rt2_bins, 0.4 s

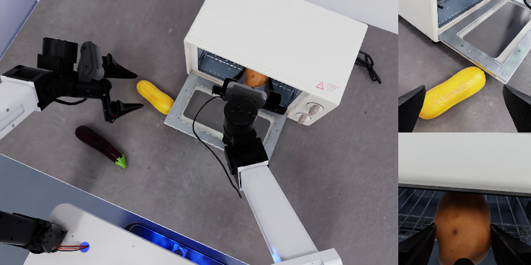R 549 -5 132, 96 8 -27, 8 -100 0, 57. L 404 253 111, 44 -67 -59, -78 -62 13, 84. Camera 231 1 759, 21 10 -97, 40 -92 -1

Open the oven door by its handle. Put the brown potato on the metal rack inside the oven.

0 138 129 127 128 128 128 164 138 136 120 148 111 77 25
